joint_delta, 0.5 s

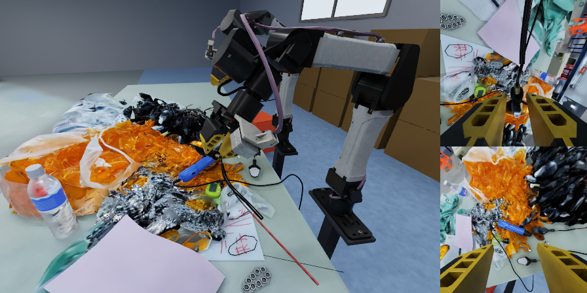R joints 26 89 111 -77 15 49, 336 -114 343, 61 0 -79, -37 -88 -29, 66. L joints 5 89 96 -62 -3 -97, 386 271 286, 58 10 -81, 79 20 58, 30. Camera 421 641 503, -11 -87 -49, -99 13 -1

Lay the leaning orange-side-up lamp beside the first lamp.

R464506452516462355499 L592513439484533543489
